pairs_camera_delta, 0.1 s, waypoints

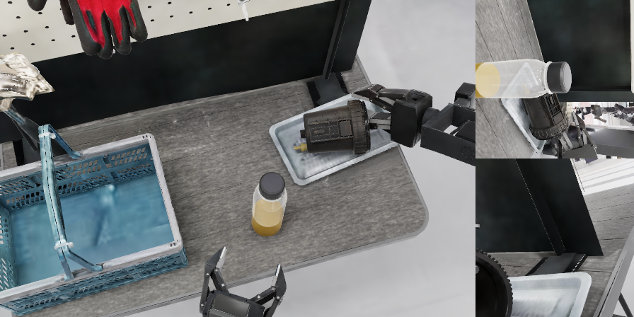R 222 -100 957, -73 -33 60, 10 82 57, 34. L 20 158 809, 29 -69 66, 95 28 -12, 80. Camera 921, 0 -43 -90

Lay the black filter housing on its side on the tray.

R: position x=+33 y=+10 z=-6 rotation rx=-0.5 ry=+1.0 rz=-0.5 | L: position x=+0 y=-1 z=+0 rotation rx=+0.1 ry=+0.0 rz=+0.0 grip=+1
